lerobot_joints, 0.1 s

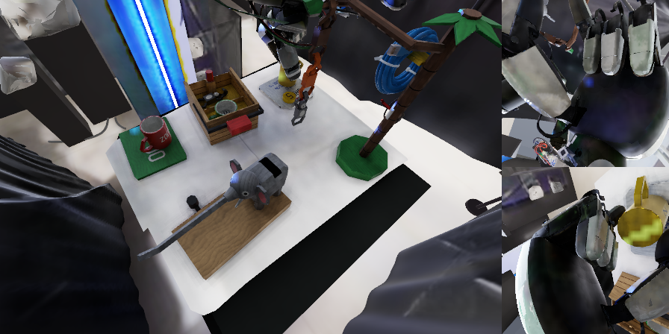R joints -13 -129 114 -131 83 -19, 316 208 45, 27 8 -96, 91 -36 22, 50, tips 13 108 79, 15 32 84, 15 73 13, 34 72 4, 50 73 -9. L joints 31 -35 61 27 -50 59, 494 231 255, 30 -49 -82, 49 -66 57, 33, tips 35 -105 68, 35 -44 70, 19 -73 9, 32 -72 -5, 47 -70 -19. Camera 668 -182 402, -41 33 -85, 60 80 2
{"right_j1.pos": -12.6, "right_j2.pos": -128.5, "right_j3.pos": 113.9, "right_j4.pos": -131.2, "right_j5.pos": 82.9, "right_j6.pos": -18.9, "right_grip.pos": 50, "right_thumb_x.pos": 12.6, "right_thumb_y.pos": 108.4, "right_thumb_z.pos": 79.0, "right_index_x.pos": 15.1, "right_index_y.pos": 32.5, "right_index_z.pos": 83.9, "right_middle_x.pos": 14.9, "right_middle_y.pos": 73.2, "right_middle_z.pos": 12.6, "right_ring_x.pos": 34.2, "right_ring_y.pos": 71.8, "right_ring_z.pos": 3.7, "right_little_x.pos": 50.2, "right_little_y.pos": 73.3, "right_little_z.pos": -8.9, "left_j1.pos": 30.8, "left_j2.pos": -35.0, "left_j3.pos": 61.0, "left_j4.pos": 27.2, "left_j5.pos": -49.8, "left_j6.pos": 59.4, "left_grip.pos": 35, "left_thumb_x.pos": 35.3, "left_thumb_y.pos": -104.7, "left_thumb_z.pos": 67.6, "left_index_x.pos": 34.5, "left_index_y.pos": -44.3, "left_index_z.pos": 69.9, "left_middle_x.pos": 18.7, "left_middle_y.pos": -72.6, "left_middle_z.pos": 9.3, "left_ring_x.pos": 31.6, "left_ring_y.pos": -71.6, "left_ring_z.pos": -4.7, "left_little_x.pos": 46.7, "left_little_y.pos": -70.3, "left_little_z.pos": -18.6}

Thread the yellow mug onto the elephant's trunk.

{"right_j1.pos": -12.3, "right_j2.pos": -128.2, "right_j3.pos": 113.4, "right_j4.pos": -131.1, "right_j5.pos": 82.9, "right_j6.pos": -18.8, "right_grip.pos": 3, "right_thumb_x.pos": 12.6, "right_thumb_y.pos": 108.5, "right_thumb_z.pos": 79.0, "right_index_x.pos": 15.1, "right_index_y.pos": 32.5, "right_index_z.pos": 83.9, "right_middle_x.pos": 14.9, "right_middle_y.pos": 73.2, "right_middle_z.pos": 12.5, "right_ring_x.pos": 34.2, "right_ring_y.pos": 71.8, "right_ring_z.pos": 3.7, "right_little_x.pos": 50.2, "right_little_y.pos": 73.3, "right_little_z.pos": -9.0, "left_j1.pos": 30.8, "left_j2.pos": -35.0, "left_j3.pos": 61.0, "left_j4.pos": 27.2, "left_j5.pos": -49.8, "left_j6.pos": 59.4, "left_grip.pos": 39, "left_thumb_x.pos": 35.3, "left_thumb_y.pos": -104.6, "left_thumb_z.pos": 67.6, "left_index_x.pos": 34.5, "left_index_y.pos": -44.4, "left_index_z.pos": 69.9, "left_middle_x.pos": 18.7, "left_middle_y.pos": -72.6, "left_middle_z.pos": 9.3, "left_ring_x.pos": 31.6, "left_ring_y.pos": -71.6, "left_ring_z.pos": -4.7, "left_little_x.pos": 46.7, "left_little_y.pos": -70.3, "left_little_z.pos": -18.6}
